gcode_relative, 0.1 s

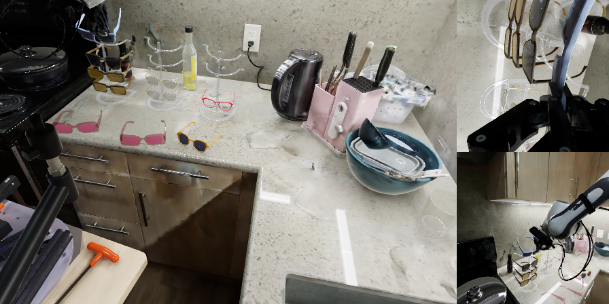R 711 118 266, 44 7 -90, 85 29 44, 7. Camera -165 -603 613, 75 22 -63, 32 -95 5

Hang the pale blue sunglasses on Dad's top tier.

G91 G1 X1.8 Y0.2 Z0.2 A-0.1 B0.9 C0.1 S0.0
